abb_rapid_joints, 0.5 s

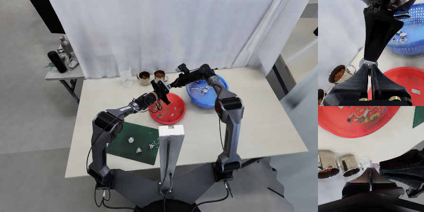R joints 6 122 -101 52 63 -56, 472 -85 193, 19 72 -67, -72 57 40, 2. L joints -35 116 -73 24 -17 7, 455 -54 189, 69 -62 -36, -72 -55 -43, 8. Camera -161 35 972, 53 -3 -85, -6 -100 0
T_ROB_R: MoveAbsJ [6.4,121.6,-100.8,51.7,62.8,-56.0], vmax, fine, tool0;
T_ROB_R: g_MoveTo 1.5;
T_ROB_L: MoveAbsJ [-35.4,115.6,-73.1,24.2,-17.1,7.2], vmax, fine, tool0;
T_ROB_L: g_MoveTo 7.7;

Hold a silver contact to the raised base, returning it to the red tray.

T_ROB_R: MoveAbsJ [2.2,121.0,-106.6,37.5,66.5,-54.2], vmax, fine, tool0;
T_ROB_R: g_MoveTo 0.0;
T_ROB_L: MoveAbsJ [-38.3,113.0,-73.2,22.8,-0.2,-0.3], vmax, fine, tool0;
T_ROB_L: g_MoveTo 0.0;
